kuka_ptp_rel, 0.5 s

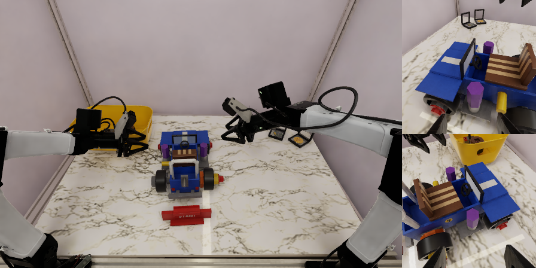R joints 29 98 79 -22 -34 -26, 365 -94 211, 28 79 -54, 94 -33 0, 56. L joints -10 93 51 6 55 29, 368 204 158, 35 -87 -35, -93 -37 1, 51. Camera -161 -1 647, 76 0 -65, 0 -100 1

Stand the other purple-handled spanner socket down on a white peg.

R: GRIP(56.0)
L: PTP_REL {A1 2.55, A2 -2.29, A3 1.50, A4 -6.40, A5 2.04, A6 3.06}
L: GRIP(52.2)
